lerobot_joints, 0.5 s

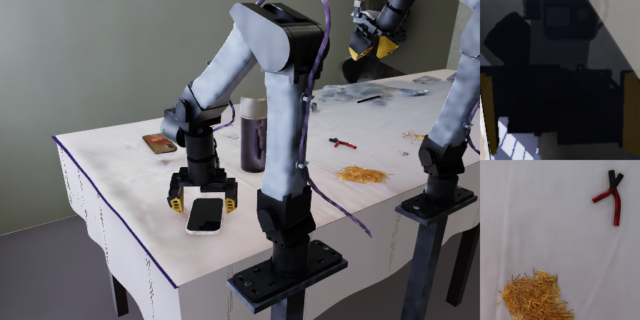R joints -12 77 98 -82 -7 -11, 280 -268 317, 49 2 -87, 2 -100 -1, 93. L joints 9 90 46 -41 7 45, 258 253 24, 11 -10 -99, -58 -81 2, 92. Camera -417 617 448, 77 -52 -38, -56 -83 0
{"right_j1.pos": -11.7, "right_j2.pos": 77.1, "right_j3.pos": 98.2, "right_j4.pos": -82.2, "right_j5.pos": -6.7, "right_j6.pos": -11.1, "right_grip.pos": 100, "left_j1.pos": 9.5, "left_j2.pos": 89.5, "left_j3.pos": 45.7, "left_j4.pos": -40.6, "left_j5.pos": 6.8, "left_j6.pos": 44.5, "left_grip.pos": 99}

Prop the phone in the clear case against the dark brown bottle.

{"right_j1.pos": -11.7, "right_j2.pos": 77.1, "right_j3.pos": 98.2, "right_j4.pos": -82.2, "right_j5.pos": -6.7, "right_j6.pos": -11.1, "right_grip.pos": 100, "left_j1.pos": 9.0, "left_j2.pos": 90.6, "left_j3.pos": 43.2, "left_j4.pos": -36.4, "left_j5.pos": 6.7, "left_j6.pos": 43.4, "left_grip.pos": 100}
